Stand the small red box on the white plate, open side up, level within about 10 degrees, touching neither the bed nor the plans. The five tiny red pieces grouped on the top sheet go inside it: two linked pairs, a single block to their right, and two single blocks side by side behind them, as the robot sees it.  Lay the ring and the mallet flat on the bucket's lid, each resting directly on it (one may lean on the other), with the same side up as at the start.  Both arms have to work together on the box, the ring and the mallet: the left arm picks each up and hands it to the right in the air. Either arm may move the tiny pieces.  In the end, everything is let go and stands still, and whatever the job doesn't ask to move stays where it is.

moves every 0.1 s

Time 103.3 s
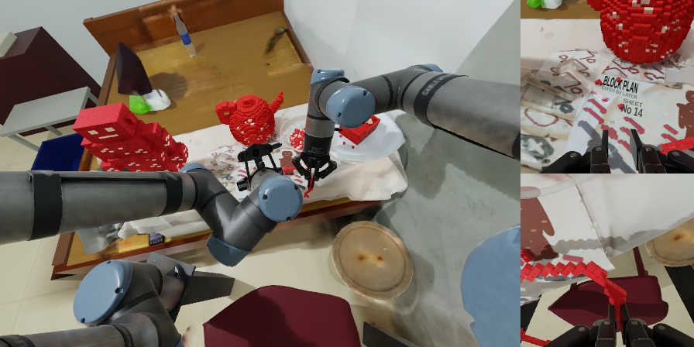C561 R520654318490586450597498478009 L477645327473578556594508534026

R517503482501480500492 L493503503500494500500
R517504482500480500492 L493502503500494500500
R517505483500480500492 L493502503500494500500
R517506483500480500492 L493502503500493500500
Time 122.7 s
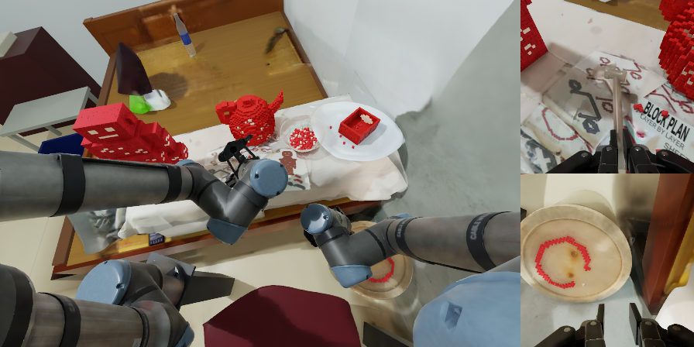C561 R555696293548587510480500598030 L460651336459577549576499565010

R487480509500513500500 L509500496500513501491
R487480509500513500500 L509500496500512501491
R487480510500513500500 L509501496500512500491
R487480510501514500500 L509501496500512500491
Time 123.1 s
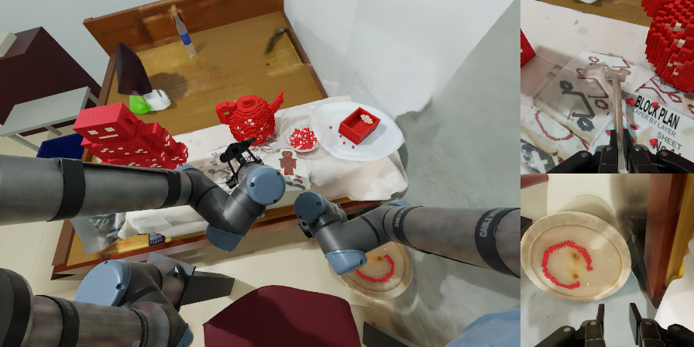C561 R552691295549587504492500600030 L463651335465576554583500555010

R487480510501514500500 L509501496500512500491
R487480510501514500500 L508502496500512500491
R486481510500515500500 L508502496499513500491
R486481510500516500500 L508502495499513501491
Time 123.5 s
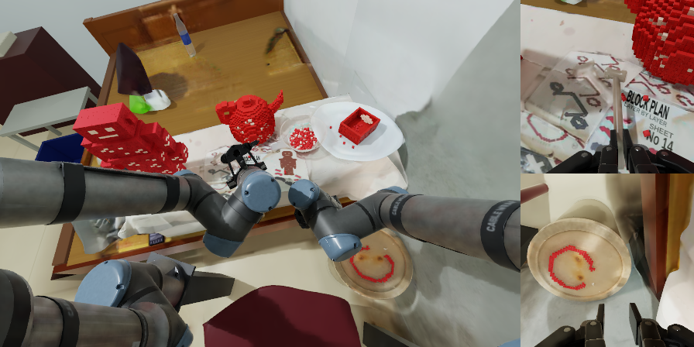C561 R549686298549587498504500600030 L465651334471576557589499547010

R486481510500516500500 L509502495499513501491
R486481510500516500500 L509501495500512501491
R486480510500517500500 L509501496500512500491
R486480511500517500500 L509501496500512500491
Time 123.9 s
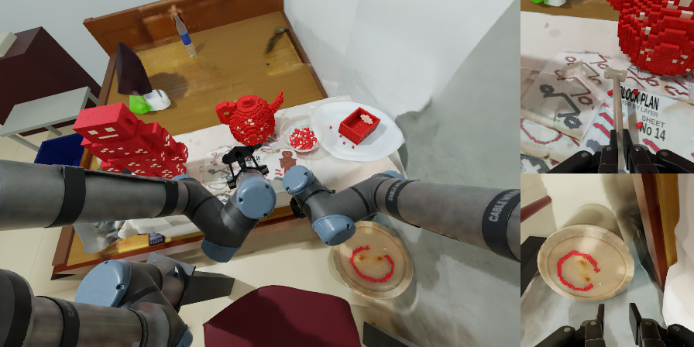C561 R546682300548587491517500598030 L468651334476576560593500537010

R487481511500518500500 L508502496500512500491
R487481511501518500500 L508502496500512500491
R487481511501519500500 L508502496500512501491
R487481511501519500500 L508502496500512501491
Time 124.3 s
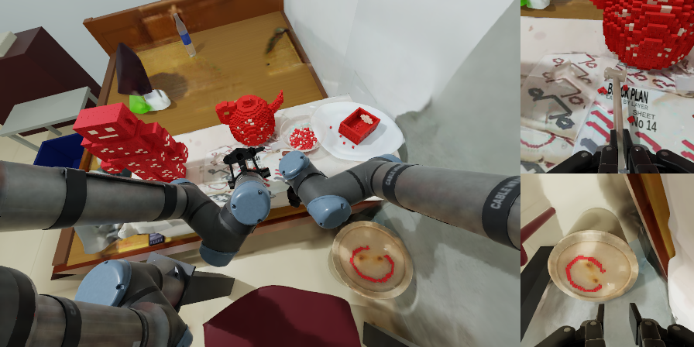C561 R543678302547587484532500595030 L470651333483576562596499527010

R486482511500519500500 L508502496500512501491
R486482511500520500500 L509501496499513501491
R486483511500520500500 L509501496499512500491
R486483511500520500500 L509501496499513500491
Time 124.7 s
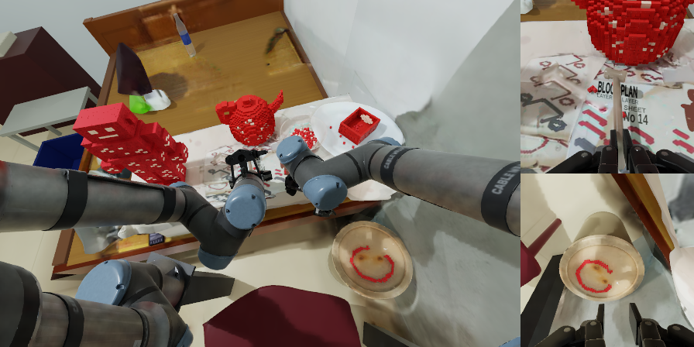C561 R540674304544587478545500589030 L472651332488576564598500519010

R486483511500521500500 L509501496500512500491
R486484512500521500500 L508501496500512500491
R486484512500521500500 L508501496500512500491
R486484512500522500500 L508502496500513500491
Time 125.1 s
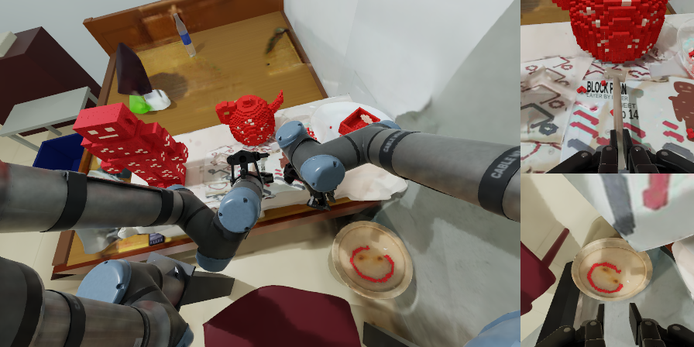C561 R536669307539587470562500579030 L475651331496576564600499507010

R486484512500522500500 L508502497500513501491
R486484512499522500500 L509502497500513501491
R486484512499522500500 L509501497500513501491
R486485513499522500500 L509501497500512500491
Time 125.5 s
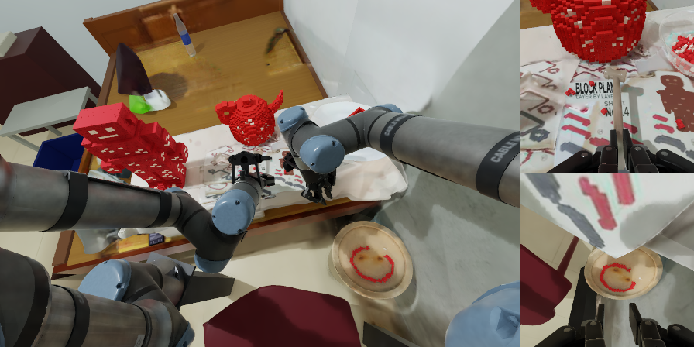C561 R533665310533587463575500566030 L477651331503576565600500496010

R486485513500523500500 L509501496500512500491
R485485513500523500500 L508502496500512500491
R485485513500524499500 L508502497500512500491
R485486513500524499500 L508502497499513501491
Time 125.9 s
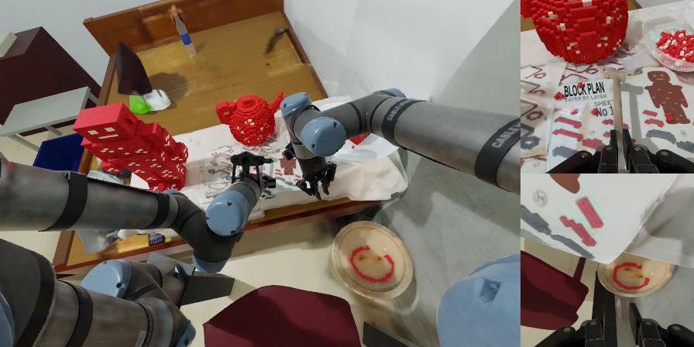C561 R529661313525587458586500551030 L480651330509576564599499486010

R485486514500524500500 L509502497499513501491
R485486514500524500500 L509502497499513501491
R485486514500524500500 L509501497500513500491
R485486514500525500500 L509500497500513500491
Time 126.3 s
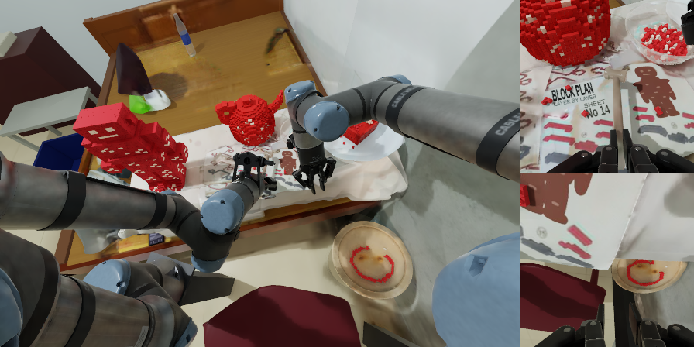C561 R526658316516587453595500532030 L482651329516577562597500475010

R485486515499525500500 L509500497500513500491
R485487515499525500500 L509501497500513500491
R485487515499525500500 L509501498500512500491
R485487515500525500500 L509501498500512500491
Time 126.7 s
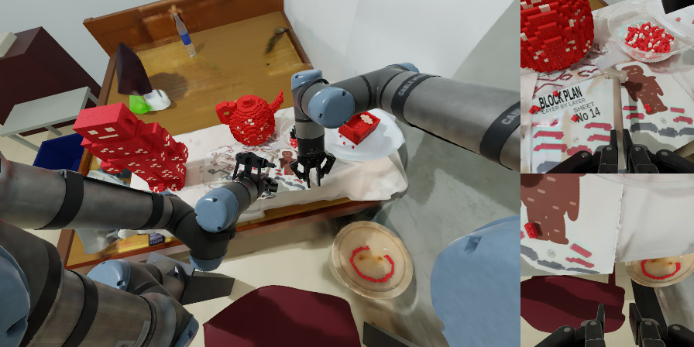C561 R522654320506587451599500512030 L484651329523576560594500465010

R485487516500526500500 L509501498500512500491
R485488516500526500500 L509502498500513500491
R485488517500526500500 L509502498500513500491
R485488517500526500500 L509502498500513501491
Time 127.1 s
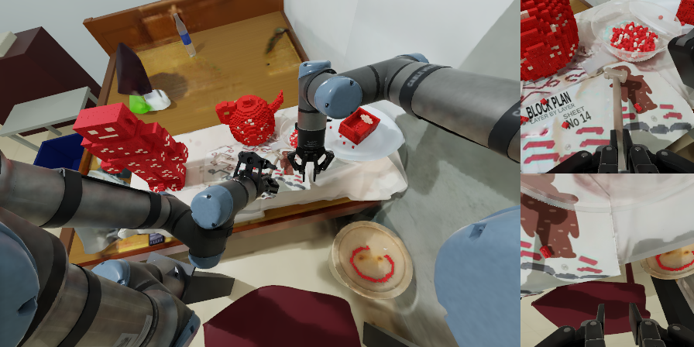C561 R519651323495587451600500490030 L487651328529576558589500455010

R485489517500526500500 L509502498500513501491
R485489517500526500500 L509502498500513501491
R489491514500520500500 L507501498500510500491
R489491514500519500500 L506501498500510500491
